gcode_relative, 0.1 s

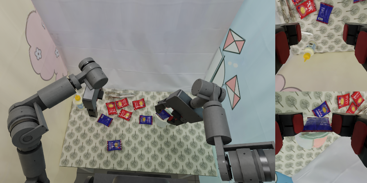R 458 -127 244, 18 33 -93, 50 78 38, 48. L 485 280 267, 7 12 -99, -99 13 -6, 106. Camera 37 11 1261, 49 3 -87, 6 -100 0

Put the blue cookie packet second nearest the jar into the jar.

T1 G91 G1 X-1.3 Y-0.4 Z0.2 A-1.1 B0.6 C0.1 S37.1
